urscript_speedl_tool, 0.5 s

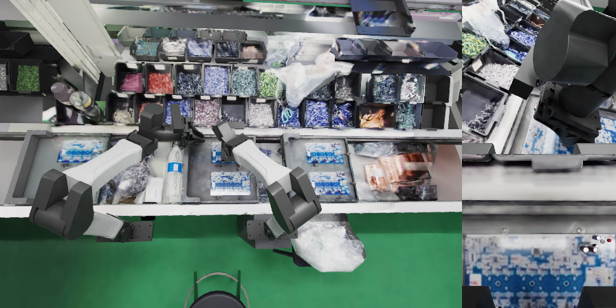R 46 827 245, 0 95 33, 100 -1 1, 24. L -68 722 293, 93 31 17, 20 -9 -97, 18. Camera 956, 6 95 31, 100 -6 0

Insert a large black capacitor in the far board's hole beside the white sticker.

speedl(in_tool([0.006, -0.002, -0.013, 0.00, 0.01, 0.00]), a=5) # right
rq_move(173) # right
speedl(in_tool([0.048, -0.086, 0.012, 0.33, -0.11, -0.20]), a=5) # left
rq_move(192) # left
